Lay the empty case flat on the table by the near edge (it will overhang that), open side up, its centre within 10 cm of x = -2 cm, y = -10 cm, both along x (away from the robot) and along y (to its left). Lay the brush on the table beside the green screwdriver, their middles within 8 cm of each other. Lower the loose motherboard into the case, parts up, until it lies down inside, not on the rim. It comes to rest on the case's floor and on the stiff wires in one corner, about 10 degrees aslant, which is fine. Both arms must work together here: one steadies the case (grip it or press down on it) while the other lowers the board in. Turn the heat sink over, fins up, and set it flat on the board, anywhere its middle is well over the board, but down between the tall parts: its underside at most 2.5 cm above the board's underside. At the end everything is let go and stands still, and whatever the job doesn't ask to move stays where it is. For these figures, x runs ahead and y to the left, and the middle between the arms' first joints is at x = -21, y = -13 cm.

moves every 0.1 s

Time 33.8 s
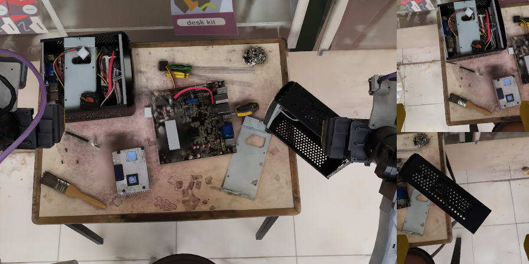C575 R566686300502588547600500494093 L427685309502587550600501495093

L508512497498499500500
L516525494496497500500
L522534491495496500500
L515518493500495500500
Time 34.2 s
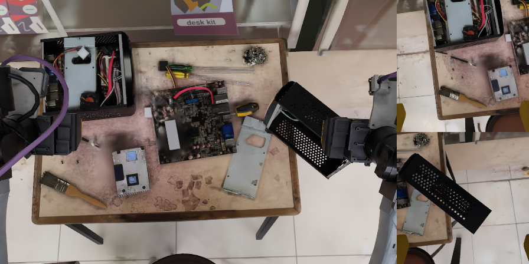C575 R566686300502588547600500494093 L433695306504591541600499494093

L511512495503493501500
L513515496503492501500
L519525493501492501500
L513517496501493500500
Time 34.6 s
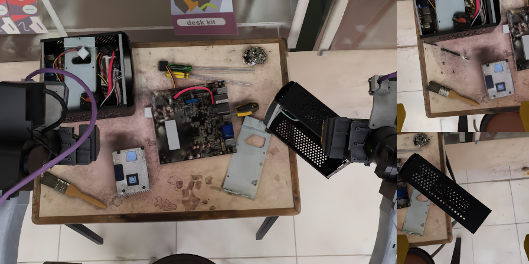C575 R566686300502588547600500494093 L439704303502593537600499496093

L511516497502491500500
L513518497502491501500
L519527493500492501500
L512517496501493501500
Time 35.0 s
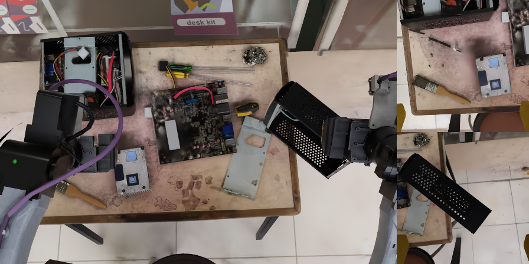C575 R566686300502588547600500494093 L445713300501595532600499500093

L511516498502491500500
L513518498502491500500
L519528494500492500500
L513519496501493500500
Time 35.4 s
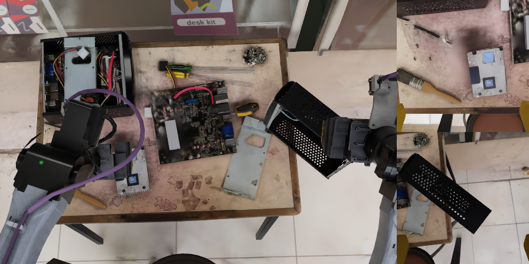C575 R566686300502588547600500494093 L450721298500596529600499504093

L513519498501492500500
L515522498501491501500
L518529495499492501500
L513524496498493501500
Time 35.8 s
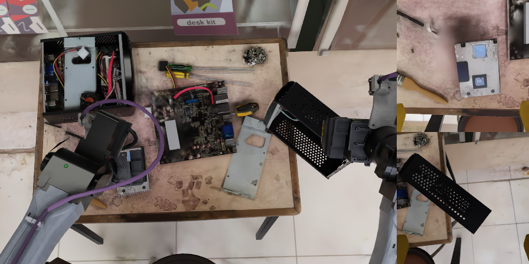C575 R566686300502588547600500494093 L456729295499597526600499508093

L510520499499492501500
L509516501501493501500
L509517499500494501500
L507516498500495502500
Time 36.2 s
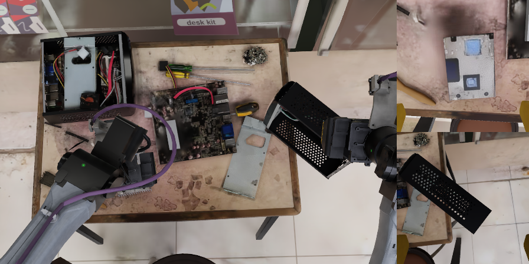C575 R566686300502588547600500494093 L460735294499597524599498512093

L505513499500495502500
L504510499500496502500
L502509499500497502500
L502509499500497502500
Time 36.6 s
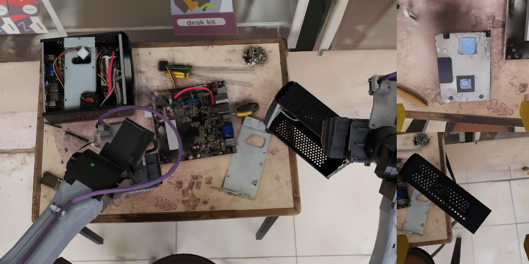C575 R566686300502588547600500494093 L462738294499597523599498514093

L502510498500497503500
L502510497499497503500
L500507498500498503500
L498504499500498503500
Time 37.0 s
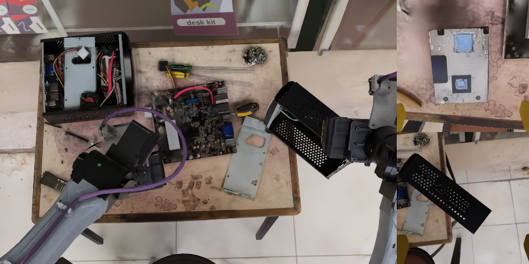C575 R566686300502588547600500494093 L463740294499597522599498516093

L497503499500498503500
L497502499500499503500
L497502499500499503500
L497502499500499503500
L497502499500499503500
L497502499500499503500
L497502499500499503500
L497502499500499503500
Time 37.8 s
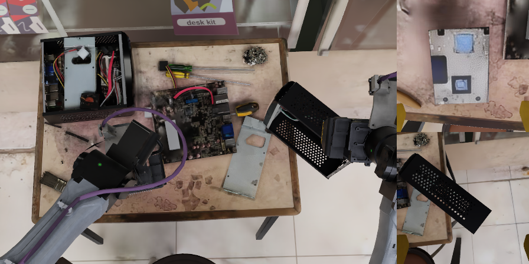C575 R566686300502588547600500494093 L463740294498597522599498516093

L497502499
L497501499
L497501498
L498501498
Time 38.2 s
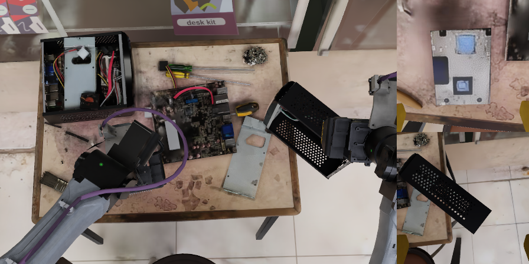C575 R566686300502588547600500494093 L463740294496597523599500517093

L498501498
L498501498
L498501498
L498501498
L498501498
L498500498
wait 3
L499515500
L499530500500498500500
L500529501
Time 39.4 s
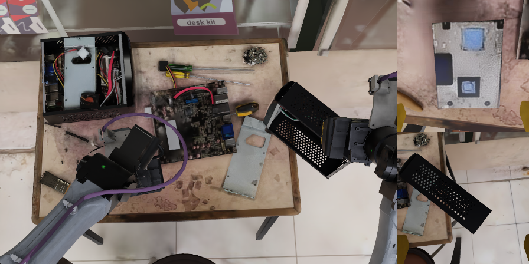C575 R566686300502588547600500494093 L461746292494598520598502517093

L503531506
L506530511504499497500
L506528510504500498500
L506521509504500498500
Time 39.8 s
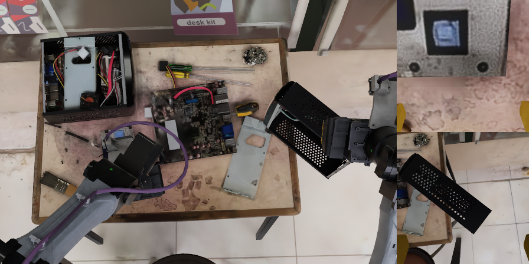C575 R566686300502588547600500494093 L461757291493598518598504518093

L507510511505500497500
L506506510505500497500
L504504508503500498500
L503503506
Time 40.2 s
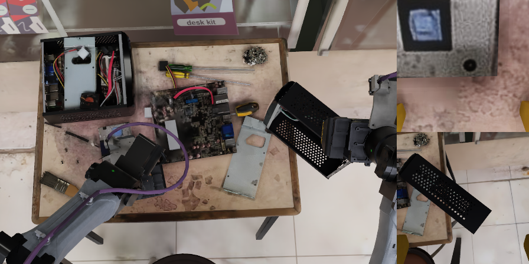C575 R566686300502588547600500494093 L462759293495598521598501518093

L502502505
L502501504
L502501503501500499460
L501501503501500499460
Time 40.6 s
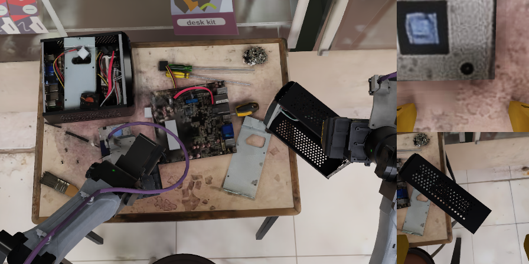C575 R566686300502588547600500494093 L462759293495597522598501518064

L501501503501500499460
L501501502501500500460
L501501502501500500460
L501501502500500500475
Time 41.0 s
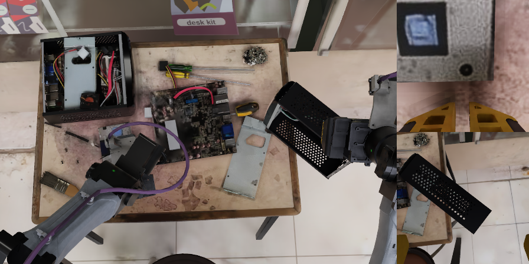C575 R566686300502588547600500494093 L462759293495597522598501518004

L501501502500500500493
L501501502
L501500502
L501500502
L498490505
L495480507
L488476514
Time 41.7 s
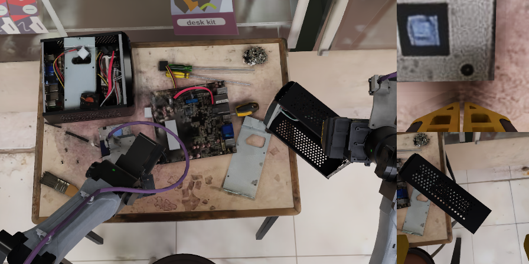C575 R566686300502588547600500494093 L462758294494597522598501519000

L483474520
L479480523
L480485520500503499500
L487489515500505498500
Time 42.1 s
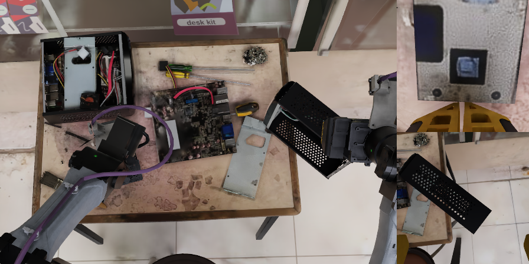C575 R566686300502588547600500494093 L454754300492597523597502523000

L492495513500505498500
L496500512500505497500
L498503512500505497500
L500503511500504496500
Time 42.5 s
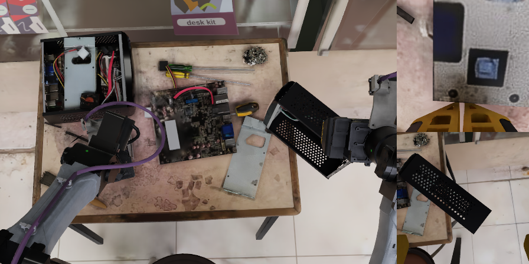C575 R566686300502588547600500494093 L450755301491597521598504521000

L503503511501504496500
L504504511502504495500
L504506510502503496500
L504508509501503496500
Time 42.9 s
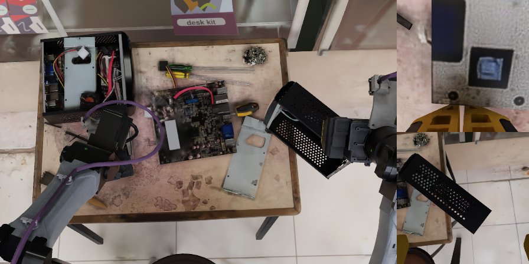C575 R566686300502588547600500494093 L450757302492597521598504520000

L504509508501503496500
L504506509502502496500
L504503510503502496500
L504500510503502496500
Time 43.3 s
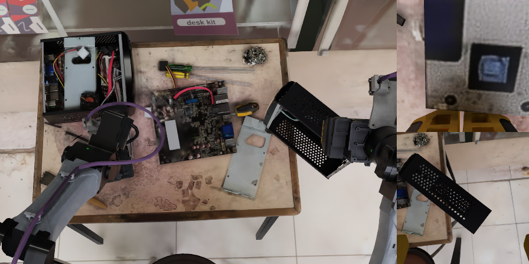C575 R566686300502588547600500494093 L450759302492598520598504519000

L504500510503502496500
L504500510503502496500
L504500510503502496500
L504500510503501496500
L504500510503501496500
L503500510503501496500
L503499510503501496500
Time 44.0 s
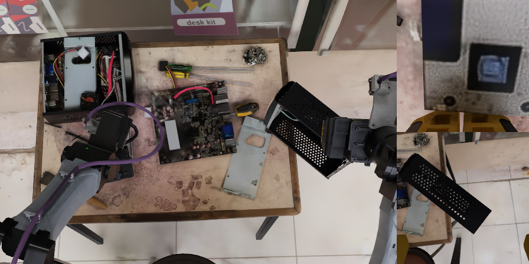C575 R566686300502588547600500494093 L450759302493598519598503519000

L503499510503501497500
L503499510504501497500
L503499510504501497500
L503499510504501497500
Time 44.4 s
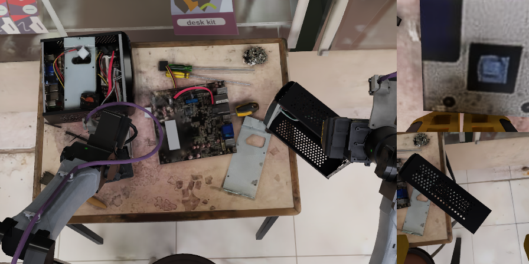C575 R566686300502588547600500494093 L450759302493598519598503519000

L503498510504500497500
L503498510504500497500
L502483505505501498514
L502468500507501498509
L502455509514504499540
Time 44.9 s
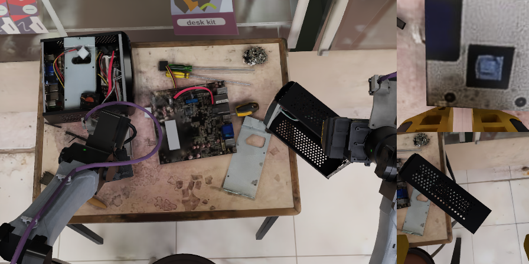C575 R566686300502588547600500494093 L450756302495597524598501518018

L500447518520505501539
L499458524516505503540
L500470526511505504540
L501478525507504503529
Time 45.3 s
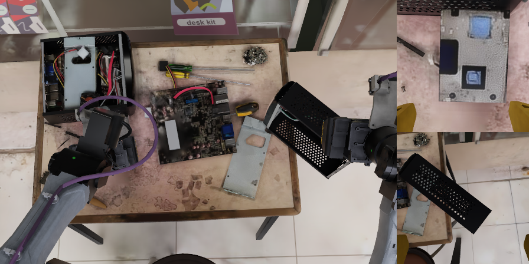C575 R566686300502588547600500494093 L450745308495593537599499516080

L501483523505503503511
L500486521504502502500
L500487520504502502500
L500487518504502501500
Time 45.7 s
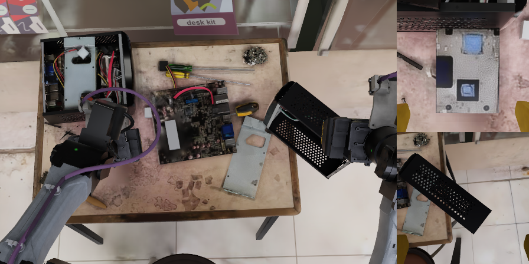C575 R566686300502588547600500494093 L451744311495592538599500514085

L499487518504501501500
L499486519504501501500
L499486519505501501500
L499488516504501501500
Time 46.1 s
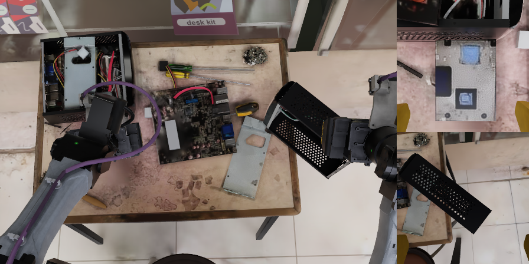C575 R566686300502588547600500494093 L451743314495592539599500513085

L499489513504501501500
L499489512504501501500
L499489511504501501500
L499489511504501500500
L499489511504501500500
L499489511504501500500
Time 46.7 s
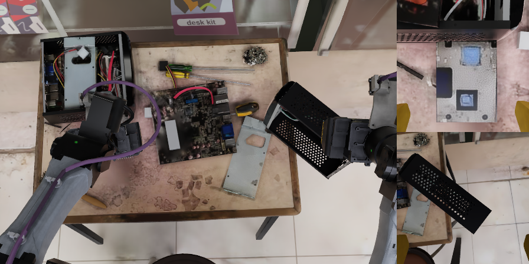C575 R566686300502588547600500494093 L451743314495592539599500513085

L499489511504501500500
L500489511504501500500
L500490510504500500500
L501492508503500500500
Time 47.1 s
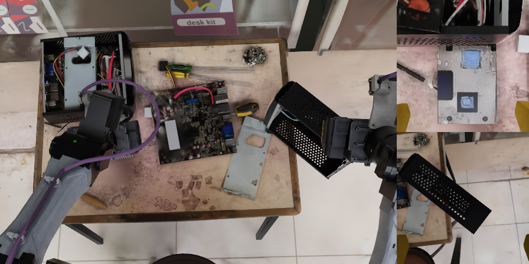C575 R566686300502588547600500494093 L451742315495592540599500513085

L501492508
L500492508503500500500
L500493508
L500493507
L500493507
L500493507
L500493507
L500493507
L500494507
L500496505
L500498503
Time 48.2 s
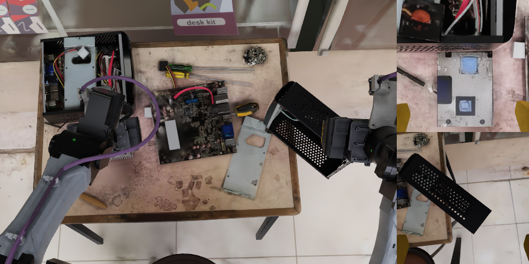C575 R566686300502588547600500494093 L451740317495591542599500513085

hold
hold
L500515503
L500530504
L500532502
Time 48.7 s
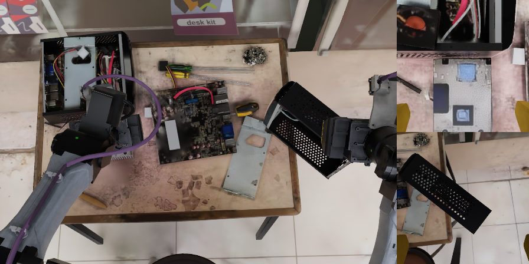C575 R566686300502588547600500494093 L452744319495590543599500513085

L499540497
L499541497
L499536498
L499529497
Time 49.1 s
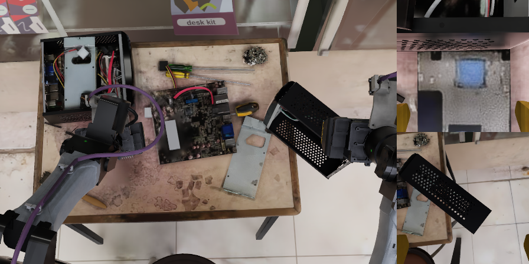C575 R566686300502588547600500494093 L451755318494591541599500513085

L499517499
L499512499
L498512495
L498512492
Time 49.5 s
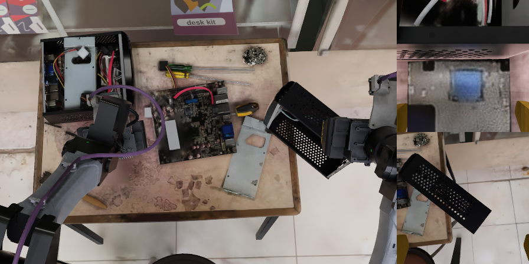C575 R566686300502588547600500494093 L452757320495590544599499513085

L497511491
L497511490
L497511490497500501476
L497511489497500501476
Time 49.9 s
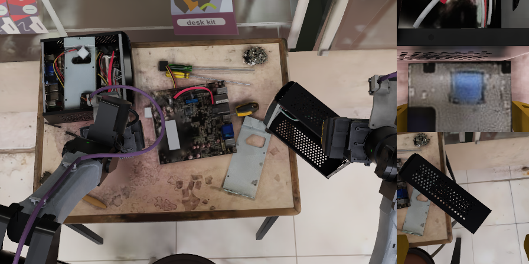C575 R566686300502588547600500494093 L452757321495589545599499513073

L497511489497500501487
L497511489497500501491
L497511489497500501491
L497511489497500501491
L497505484496500501490
L496500478496500501490
L495500473496500501490
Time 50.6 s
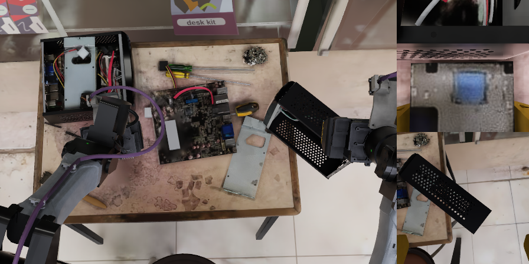C575 R566686300502588547600500494093 L452757320495589545599499513071

L495500470496500501490
L495500472497500501490
L497500476497500501490
L498502479497500501490
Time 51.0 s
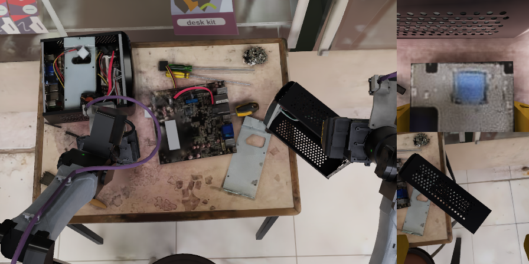C575 R566686300502588547600500494093 L450757315495589544599500513071

L499504480497500500490
L499506480497500500490
L499508479497500500490
L500508481497500500490
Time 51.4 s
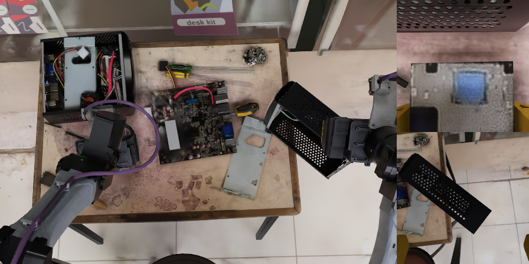C575 R566686300502588547600500494093 L450756313495589546599499513071

L500508482496500501490
L500508483495500501490
L500508483495500500490
L500508483495500500490
L500508482495500500490
L500508482495500500490
L500508483495500500490
L500508483494500500490
L500508483494500500490
L500508483494500500490
L500508483494500500490
L500508483494500500490
L500508483495500500490
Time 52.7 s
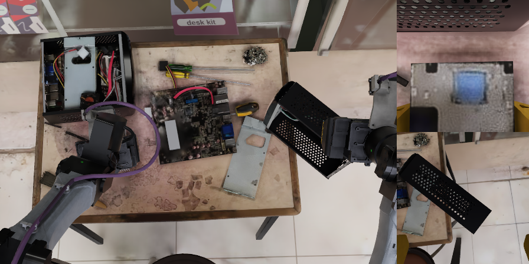C575 R566686300502588547600500494093 L450756313495588547599499513071

L500508485495500500490
L500508486495500500490
L500508487495500500490
L500508487495500500490
L500508487495500500490
L499508486495500500490
L499508486495500500490
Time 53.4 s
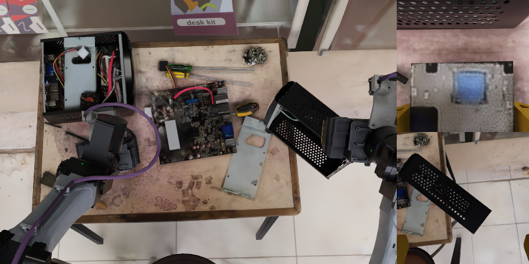C575 R566686300502588547600500494093 L450756312495588547599499512071

L500507488495500500490
L500507489495499500490
L500507489495499500490
L499507489495499500523
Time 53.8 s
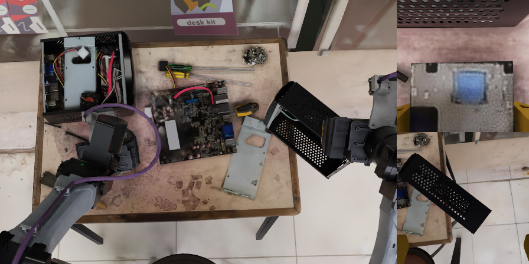C575 R566686300502588547600500494093 L450757312494589546599500513074

L500507489495500500523
L500505492496500500516
L502500499
L502500500
L502500500
L502481500
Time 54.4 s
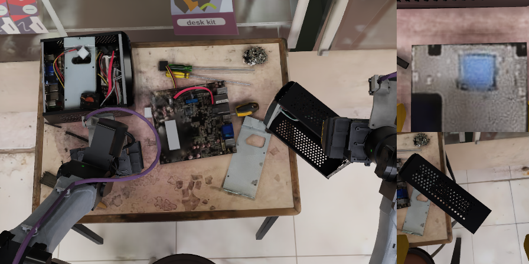C575 R566686300502588547600500494093 L449758309493590542599501513093

L502463500
L497454496498493496495
L494450497498486494495
L488464490495480492492
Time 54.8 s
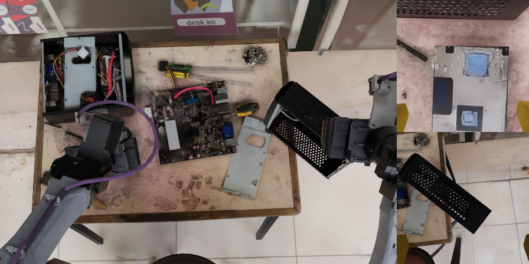C575 R566686300502588547600500494093 L448748308492591540598500519087

L484479484491477492494
L482487481490475491491
L484487482491475490494
L486485486493475489492
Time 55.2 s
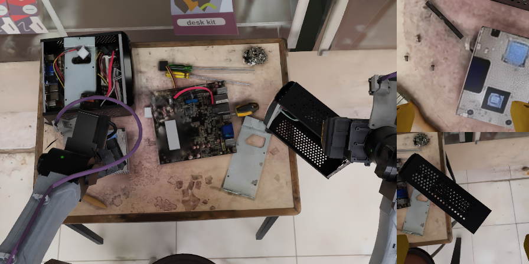C575 R566686300502588547600500494093 L442746301488596527591500541077

L487484487494475489494
L488484487494475489491
L489485486494475490494
L488485486494475490492
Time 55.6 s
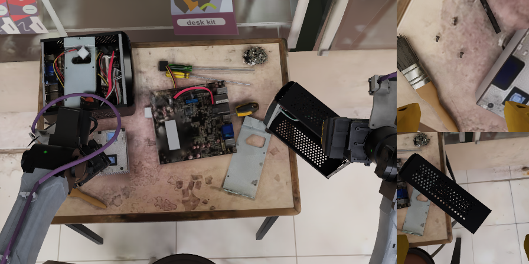C575 R566686300502588547600500494093 L436745296489598515578499563066

L488485486494475490494
L493486491497482492500
L495486492497484492494
L496487493497485492494
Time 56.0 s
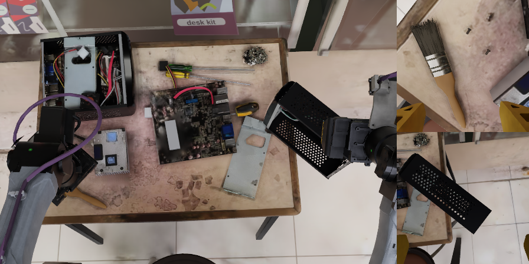C575 R566686300502588547600500494093 L432744292492599507565500576058

L494486494497484492500
L497488497499488494500
L499489497499490494495
L499489497498490494495
